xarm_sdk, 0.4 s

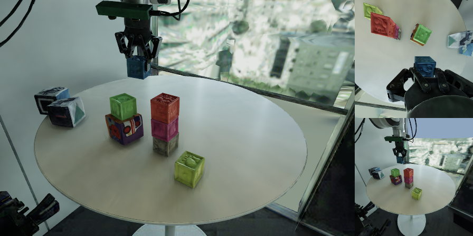R 621 52 199, 1 3 -100, -28 96 3, 50. Camera 146 -404 386, 73 47 -49, 56 -83 4
arm.set_servo_cartesian([620.8, 52.1, 198.7, 178.3, 0.8, -164.0])
arm.set_gripper_position(483)

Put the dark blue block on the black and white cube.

arm.set_servo_cartesian([527.4, 161.5, 198.0, 180.0, -0.2, -156.1])
arm.set_gripper_position(95)
